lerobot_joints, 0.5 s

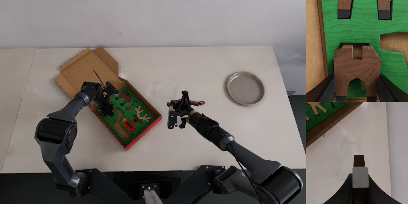R joints 24 78 -37 -23 3 -44, 312 -112 166, 67 40 -63, 69 -3 72, 10. L joints -14 115 -69 -3 51 38, 344 221 37, -1 -1 -100, -75 -66 1, 51. Camera 7 -11 956, 37 -1 -93, -2 -100 0
{"right_j1.pos": 24.0, "right_j2.pos": 78.1, "right_j3.pos": -36.6, "right_j4.pos": -23.3, "right_j5.pos": 3.1, "right_j6.pos": -43.6, "right_grip.pos": 10, "left_j1.pos": -13.7, "left_j2.pos": 115.3, "left_j3.pos": -68.6, "left_j4.pos": -3.1, "left_j5.pos": 50.8, "left_j6.pos": 38.0, "left_grip.pos": 51}

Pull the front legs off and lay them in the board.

{"right_j1.pos": 25.5, "right_j2.pos": 81.3, "right_j3.pos": -29.7, "right_j4.pos": -26.1, "right_j5.pos": -15.6, "right_j6.pos": -64.1, "right_grip.pos": 0, "left_j1.pos": -13.7, "left_j2.pos": 115.5, "left_j3.pos": -68.6, "left_j4.pos": -2.9, "left_j5.pos": 50.7, "left_j6.pos": 37.8, "left_grip.pos": 11}
